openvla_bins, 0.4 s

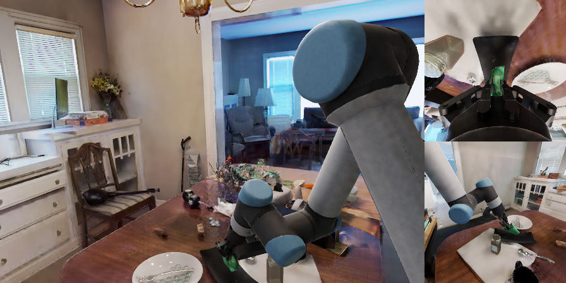R 61 341 846, -16 77 62, -93 9 -35, 16. Camera 595, -3 -98 -18

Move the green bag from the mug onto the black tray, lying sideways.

128 128 128 128 128 128 0
